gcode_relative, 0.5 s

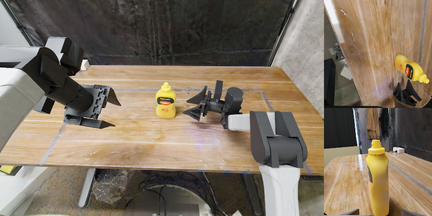R 555 -86 80, 29 96 0, 96 -29 -4, 74. L 343 161 267, 40 -15 -90, 89 -16 42, 62. Camera 30 11 622, 69 3 -72, 2 -100 -1

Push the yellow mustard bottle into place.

T1 G91 G1 X1.0 Y0.1 Z0.9 A0.3 B0.1 C0.1 S73.7
T2 G91 G1 X0.0 Y0.0 Z0.0 A0.0 B0.0 C0.0 S61.4
